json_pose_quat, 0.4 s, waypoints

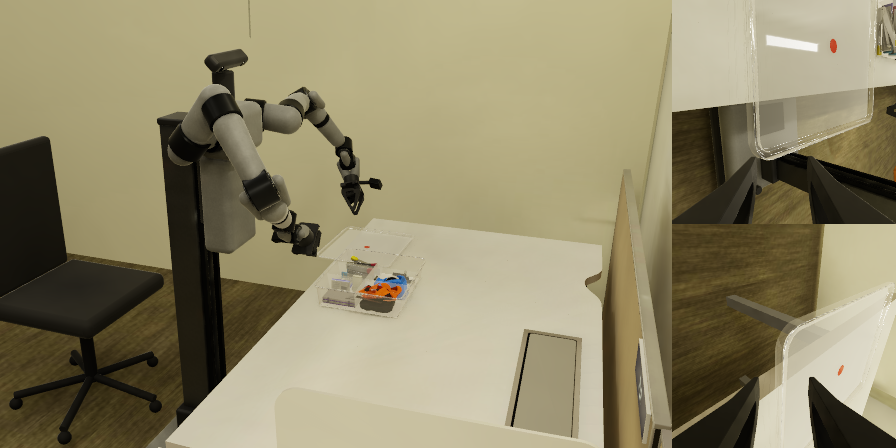R 176 179 45, 5 72 -69, -1 69 72, 31. L 181 534 64, 33 -69 -65, -3 -69 72, 31. Camera 943 -1638 850, -34 88 -34, 93 36 0
{"right": {"position": [0.176, 0.179, 0.045], "rotation": [0.024, 0.003, 0.920, 0.391], "gripper": 0.031}, "left": {"position": [0.181, 0.534, 0.064], "rotation": [0.387, 0.906, 0.051, 0.161], "gripper": 0.031}}

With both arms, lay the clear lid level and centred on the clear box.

{"right": {"position": [0.179, 0.209, 0.013], "rotation": [0.031, 0.021, 0.919, 0.392], "gripper": 0.032}, "left": {"position": [0.187, 0.510, 0.015], "rotation": [0.388, 0.906, 0.052, 0.159], "gripper": 0.032}}
